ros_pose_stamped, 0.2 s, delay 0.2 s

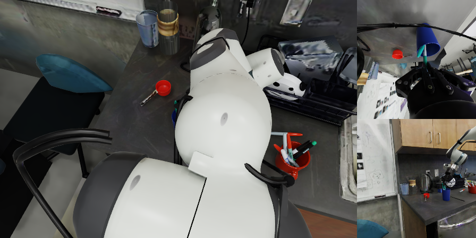R 440 136 149, -9 69 -72, -99 -1 11, 12. Camera 14 -17 836, 47 17 -86, 31 -95 -2
pose: {position: {x: 0.4400, y: 0.1364, z: 0.1491}, orientation: {x: -0.643, y: 0.669, z: 0.299, w: 0.223}}
gripper: {position: 0.0118}

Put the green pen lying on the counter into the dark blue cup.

pose: {position: {x: 0.4460, y: 0.1344, z: 0.1363}, orientation: {x: -0.646, y: 0.667, z: 0.294, w: 0.228}}
gripper: {position: 0.0323}
